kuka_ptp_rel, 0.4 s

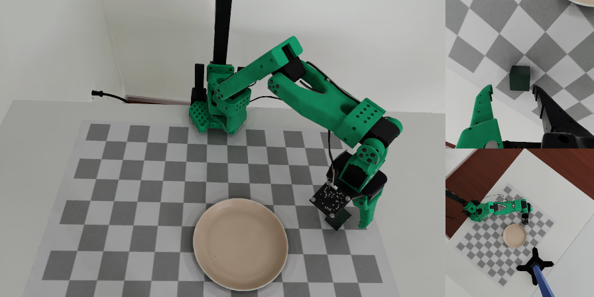R joints -47 37 -31 82 -5, 182 196 40, 3 4 -100, -75 -66 -5, 44. Camera 415 -10 469, -61 4 -79, -3 100 7

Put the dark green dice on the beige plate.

PTP_REL {A1 -0.02, A2 1.02, A3 3.00, A4 -3.96, A5 -0.02}
GRIP(43.6)
